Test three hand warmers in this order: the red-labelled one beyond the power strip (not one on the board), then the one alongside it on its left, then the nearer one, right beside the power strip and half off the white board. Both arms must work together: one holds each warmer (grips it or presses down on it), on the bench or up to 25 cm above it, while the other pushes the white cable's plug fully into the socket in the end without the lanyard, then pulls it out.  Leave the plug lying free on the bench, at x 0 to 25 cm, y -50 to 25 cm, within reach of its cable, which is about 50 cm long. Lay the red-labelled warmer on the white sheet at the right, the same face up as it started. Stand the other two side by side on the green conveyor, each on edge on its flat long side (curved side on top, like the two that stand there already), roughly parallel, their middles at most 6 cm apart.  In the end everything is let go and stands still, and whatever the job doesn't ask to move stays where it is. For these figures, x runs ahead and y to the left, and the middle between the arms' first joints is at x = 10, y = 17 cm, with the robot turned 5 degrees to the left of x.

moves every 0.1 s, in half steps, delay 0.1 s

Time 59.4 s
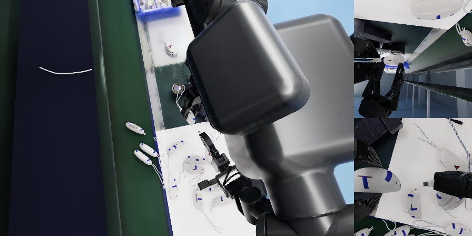C571 R514733333481594471414470458044e512617410 L529728310455518587492402516006e598650216

R427498511508554477490
R421498508508556477490 L501500496
R420502514510556477490 L501500496
R418504514508556477490
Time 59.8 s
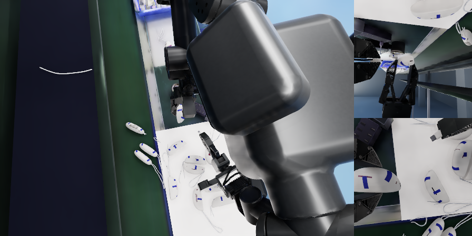C571 R505734336494598484400493495044e508618408 L529728310455518587492402516006e598650216

R424508517506558477490
R424512519496558479490e504498503 L499504506494506509495
R427514520485558479490e512486512 L494508511487512518495
R439518532484560477490 L486514524478520535495
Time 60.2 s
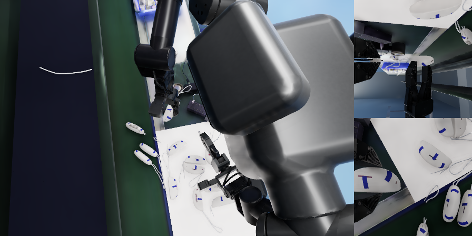C571 R492735337507598482407513535044e506619407 L529729310456519588496402519006e598651216

R439520534486558477490 L480518531472528546495
R439520532484558475490 L475518536471530548495
R440520530484558475490 L471518536471530550495
R440522528484558477490 L473518536469530551495
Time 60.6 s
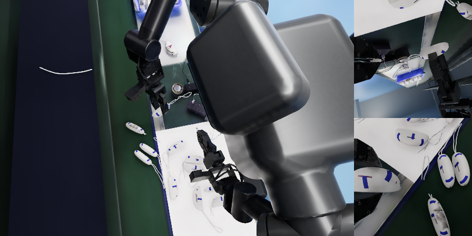C571 R482738341514592464433536566044e507618408 L527733316467525591532412536006e592654216

R443522522484558477490 L473518536469528549495
R444522518482558478490 L473516536471528550495
R443522510479558480490 L473518536471530550495
R446524507475558490490 L473518536471530550495
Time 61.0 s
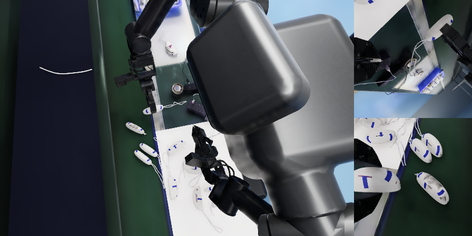C571 R472742343511583446472555579044e507622406 L523738322476537590567440543006e584658216

R447524501472560497490 L473516536471530550495
R458526499472558499490e543544487 L476518534469530549495
R459528493472558499490e546552482 L478520533469528549495
R463526489470560499490 L477530537474504532495
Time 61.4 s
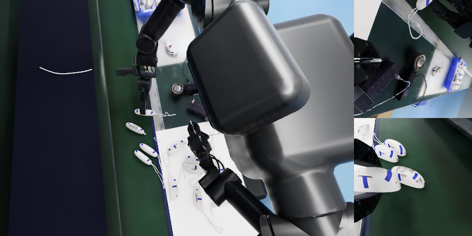C571 R460746341486570430505571570044e512630403 L519743328479550584591478535006e577661219

R467526492472558499490 L478544541477480516495
R472536489482540499490 L493548541480474509495
R473544481490522498490 L499544540482474507495
R473534483494510501490 L501534527489484504495
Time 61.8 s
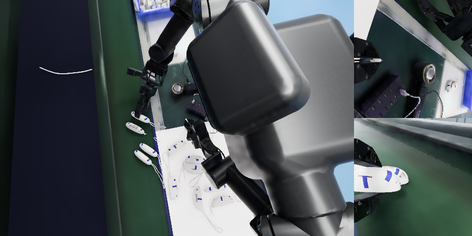C571 R454752338462558428527581552044e518640397 L514753333462560571588498548006e575663228

R480526488 L507522519
R488516498 L499512506
R492504501 L495502503e486504498
R495498503 L495496505e489504494
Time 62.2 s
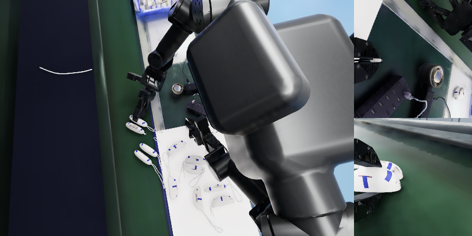C571 R451757335460557428528582549044e517646391 L515757336459562567585500552006e575663234

R497498504 L498498502
R497498504
R497498504
R497500504
hold
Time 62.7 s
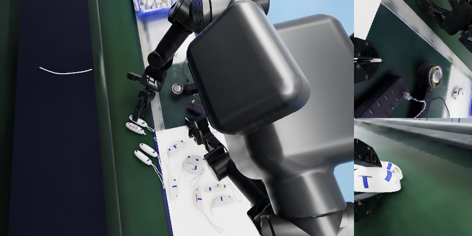C571 R451757335460556428528583549044e516646391 L515757336459561567585500552006e574663233

hold
hold
hold
R498498498500500500514 L500500500500500500514
R497496495500500500505 L500500500500500500508
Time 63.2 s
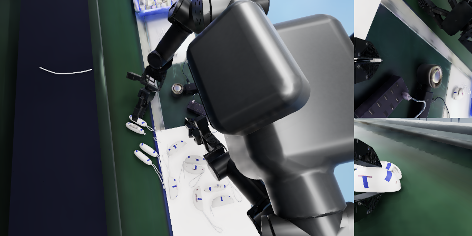C571 R451757336460557428528582549044e516645391 L515757336459561567585500552006e574664233

R495494493500500500510 L500500500500500500518
R495494493500500500506 L500500500500500500513
R502496502 L503488496500500500510e496500479
R508498512 L506474491e502498468
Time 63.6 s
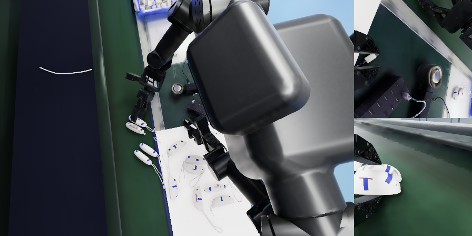C571 R450756334460556428528583549053e516645391 L515757336459561567585500552023e574663232

R511500518 L506466487
R511500518 L509464485
R516490525 L518450481500500498509
R520482534 L523434476500500498509
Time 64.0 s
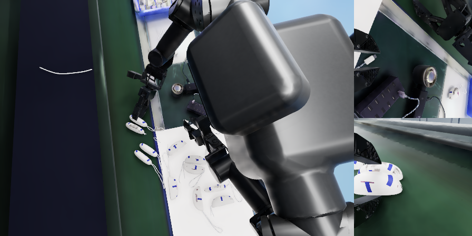C571 R452755337460556428528583549055e517644393 L516750333459562567585501552026e576662226

R525468543 L521434475502500500512
R528458546 L520446477502500500508
R528458539 L513472484500500500505
R525462531 L505492495
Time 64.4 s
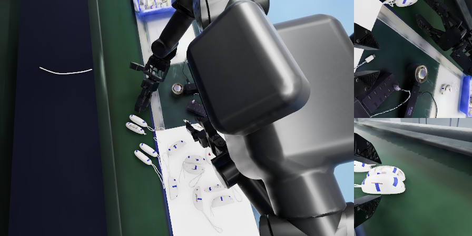C571 R456748345460556428528583549055e520637401 L519738329458561567585501552038e582659218

R516478515
R507494507
hold
hold
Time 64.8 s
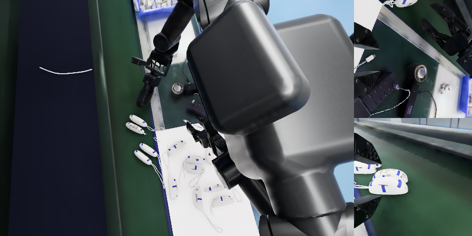C571 R458744348460556428528583549055e522632405 L519737329458561567585501552039e583659217

hold
hold
hold
hold
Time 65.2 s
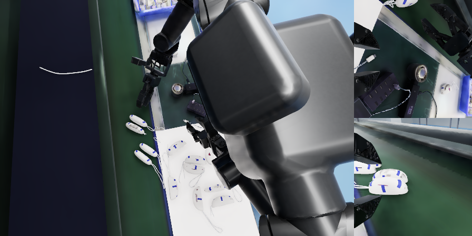C571 R458744348460556428528583549055e522632405 L519738328458561567585501552039e583659217

hold
hold
hold
hold
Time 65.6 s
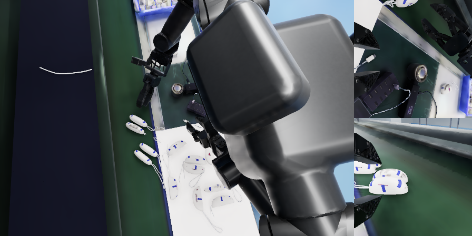C571 R458744348460556428528583549055e522632405 L519738329458561567585501552039e583659217

hold
hold
hold
hold
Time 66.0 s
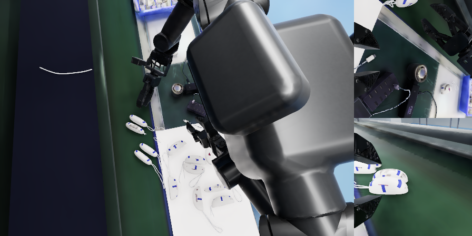C571 R458744348460556428528583549055e522632405 L519738329458561567585501552039e583659217

done
